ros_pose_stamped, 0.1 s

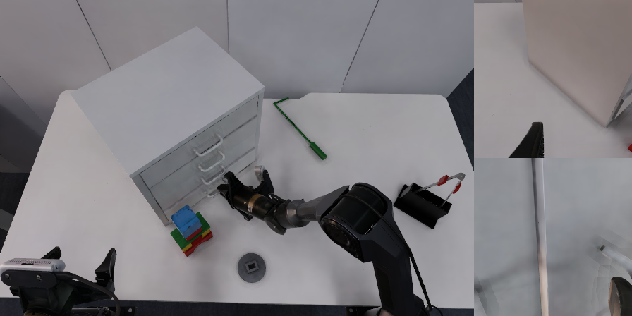R 343 48 60, 55 65 -53, -43 -33 -84, 7. L 113 295 293, 86 -4 -51, -4 -100 1, 99. Camera -11 6 892, 48 0 -88, -1 -100 -1
right_pose: {position: {x: 0.3429, y: 0.0479, z: 0.0599}, orientation: {x: -0.803, y: 0.348, z: -0.140, w: 0.463}}
right_gripper: {position: 0.0068}
left_pose: {position: {x: 0.1129, y: 0.2945, z: 0.2930}, orientation: {x: 0.869, y: -0.015, z: 0.494, w: 0.016}}
left_gripper: {position: 0.0992}

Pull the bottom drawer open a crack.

right_pose: {position: {x: 0.3159, y: 0.0319, z: 0.0597}, orientation: {x: -0.805, y: 0.343, z: -0.140, w: 0.463}}
right_gripper: {position: 0.0000}
left_pose: {position: {x: 0.1130, y: 0.2944, z: 0.2932}, orientation: {x: 0.869, y: -0.015, z: 0.494, w: 0.016}}
